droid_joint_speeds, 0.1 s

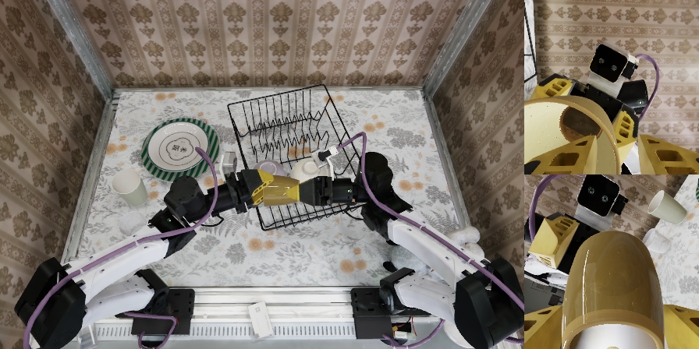R joints 26 63 32 21 -62 53, 199 -40 265, 2 100 -9, 47 -9 -88, 62. L joints -42 60 28 36 28 -95, 207 12 299, 33 -94 6, 3 8 100, 22. Camera -164 24 992, 49 0 -87, 0 -100 0

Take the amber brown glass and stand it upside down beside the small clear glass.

[0.01, -0.01, -0.01, -0.01, 0.02, -0.04, 0.77, 0.00, -0.02, 0.00, -0.02, 0.01, -0.02, 1.00]
